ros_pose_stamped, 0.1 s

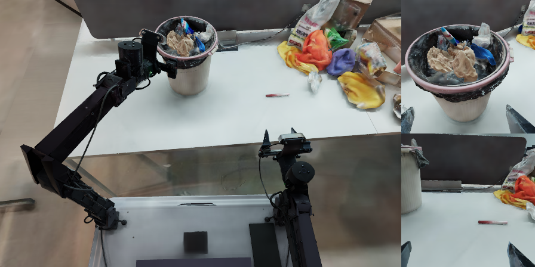R 249 -296 173, 100 5 0, 5 -100 0, 88. L 458 95 326, 85 -39 -37, -42 -91 0, 85. Camera -139 -16 867, 49 -1 -87, -2 -100 0
right_pose: {position: {x: 0.2490, y: -0.2955, z: 0.1735}, orientation: {x: -0.708, y: -0.018, z: -0.706, w: 0.018}}
right_gripper: {position: 0.0878}
left_pose: {position: {x: 0.4584, y: 0.0950, z: 0.3265}, orientation: {x: 0.808, y: -0.176, z: 0.550, w: 0.120}}
left_gripper: {position: 0.0850}

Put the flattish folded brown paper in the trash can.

finished: true
